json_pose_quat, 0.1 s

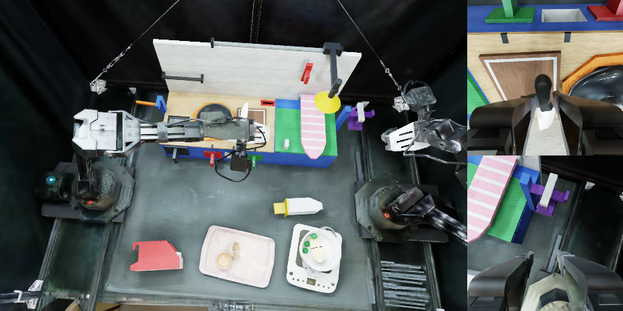R 150 -382 275, 48 18 -86, 32 -95 -1, 25. L 197 15 165, 44 -1 -90, 2 100 1, 15. Camera -230 26 990, 38 1 -93, 6 -100 1
{"right": {"position": [0.150, -0.382, 0.275], "rotation": [0.049, -0.951, -0.156, -0.263], "gripper": 0.025}, "left": {"position": [0.197, 0.015, 0.165], "rotation": [0.226, 0.013, 0.974, 0.000], "gripper": 0.015}}

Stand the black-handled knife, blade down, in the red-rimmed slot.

{"right": {"rotation": [0.049, -0.951, -0.155, -0.263], "gripper": 0.026}, "left": {"position": [0.196, 0.015, 0.169], "rotation": [0.228, 0.012, 0.973, -0.004], "gripper": 0.000}}
